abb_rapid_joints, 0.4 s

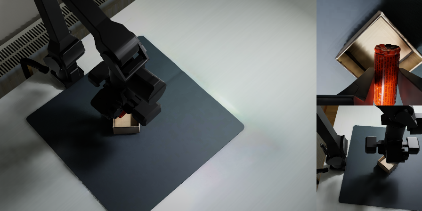R joints 5 79 50 -61 0 92, 211 18 71, -1 0 -100, -100 -5 1, 15. Camera 744 -394 1223, -36 35 -86, 70 71 0
MoveAbsJ [4.7,79.3,49.8,-61.1,0.1,92.1], vmax, fine, tool0;
g_MoveTo 15.4;

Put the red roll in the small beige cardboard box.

MoveAbsJ [4.1,79.5,48.9,-59.9,0.1,92.3], vmax, fine, tool0;
g_MoveTo 0.0;
